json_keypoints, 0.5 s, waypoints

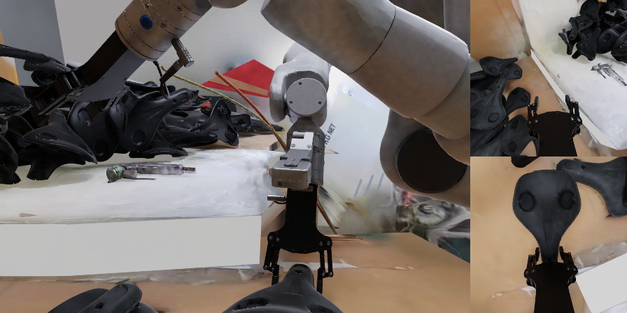R 194 229 -58, 0 39 -92, 100 -1 0, 54. L 465 327 182, 79 -21 -58, -25 -97 1, 71. Camera 158 764 219, 22 -96 -19, -97 -23 0
{"right": {"points": [193.6, 181.7, 52.5, 156.7, 229.1, -57.7, 230.5, 228.5, -58.0]}, "left": {"points": [370.5, 352.4, 251.5, 453.3, 283.4, 182.0, 476.2, 371.0, 181.3]}}

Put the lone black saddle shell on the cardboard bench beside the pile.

{"right": {"points": [193.0, 183.5, 53.4, 147.7, 231.1, -56.7, 237.9, 230.3, -57.1]}}
